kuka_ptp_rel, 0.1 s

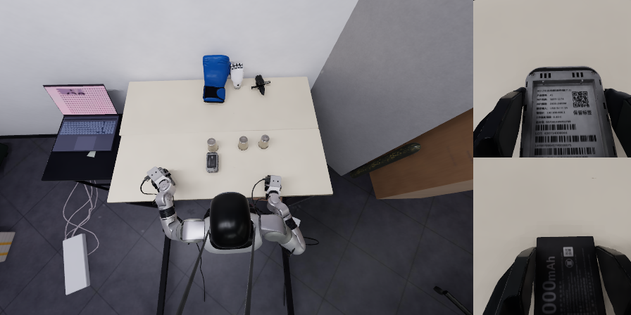R joints 19 -36 5 -45 52 36 -40, 232 -213 40, 81 -14 -57, -17 -99 0, 48. L joints -7 36 27 -16 -64 55 47, 282 374 75, 64 51 -57, 62 -78 -1, 63. Camera 0 -15 1006, 35 -2 -94, -6 -100 0

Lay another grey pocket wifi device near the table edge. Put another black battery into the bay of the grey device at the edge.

R: PTP_REL {A1 -0.26, A2 -0.72, A3 -1.26, A4 -1.35, A5 2.50, A6 1.37, A7 -1.42}
R: GRIP(37.4)
L: PTP_REL {A1 -1.52, A2 0.51, A3 2.04, A4 -1.47, A5 -3.23, A6 3.63, A7 3.53}
L: GRIP(51.9)
